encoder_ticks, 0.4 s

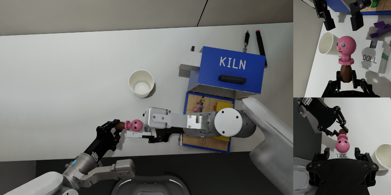R joints 82 32 -93 -71 51 16 49, 493 12 197, 2 74 -68, 100 -1 2, 55. L joints -73 53 105 -107 -33 22 13, 492 111 142, 70 -45 -55, -70 -31 -64, 24. Camera 444 10 866, 19 1 -98, 1 -100 -1
2982,2416,994,1235,2632,2235,2602,55,1212,2656,3244,833,1674,2294,2192,24

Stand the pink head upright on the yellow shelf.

2963,2381,994,1265,2631,2228,2589,54,1212,2656,3244,833,1674,2294,2192,10
